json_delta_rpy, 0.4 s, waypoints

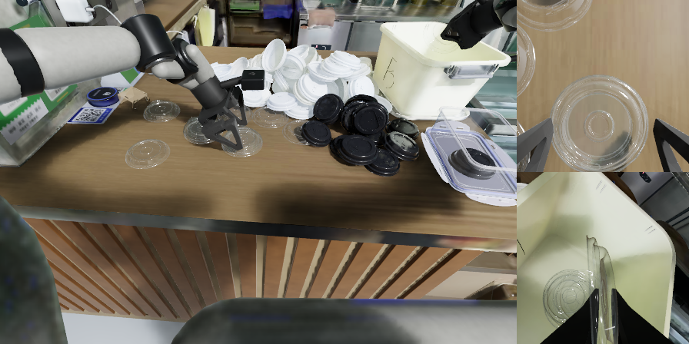R 721 -380 173, 82 7 -56, 41 -76 51, 10. L 513 103 33, -4 -50 -86, -100 6 1, 84. Base. Camera 64 62 373, 70 0 -72, 1 -100 1

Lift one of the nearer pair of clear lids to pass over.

{"right": {"position": {"x": 12.3, "y": -0.3, "z": -18.8}, "rotation": {"roll": 6.4, "pitch": 3.3, "yaw": -6.7}, "grip": 0.54}, "left": {"position": {"x": 0.6, "y": -5.4, "z": -6.8}, "rotation": {"roll": 0.1, "pitch": -1.0, "yaw": 0.3}, "grip": 0.79}}
